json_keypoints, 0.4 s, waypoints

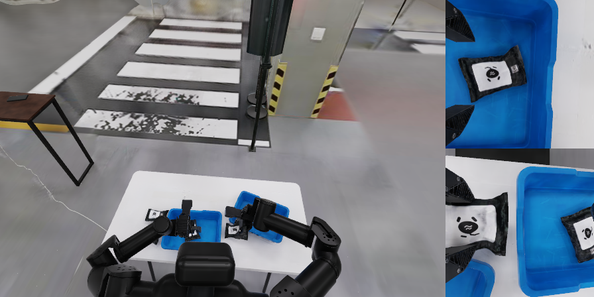R 416 -110 117, -1 31 -95, 100 2 0, 58. L 400 143 103, 31 3 -95, 8 -100 0, 86. Camera -104 -53 1293, 69 4 -72, 8 -100 3
{"right": {"points": [416.6, -146.7, 231.0, 376.8, -110.2, 116.9, 455.1, -109.0, 116.9]}, "left": {"points": [362.9, 139.5, 217.4, 404.0, 90.0, 103.1, 395.3, 195.2, 103.2]}}

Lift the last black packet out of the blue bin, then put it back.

{"right": {"points": [416.5, -146.7, 231.0, 397.1, -109.9, 116.8, 434.6, -109.3, 116.8]}, "left": {"points": [382.4, 125.7, 197.0, 435.0, 85.9, 82.4, 399.1, 191.1, 83.3]}}
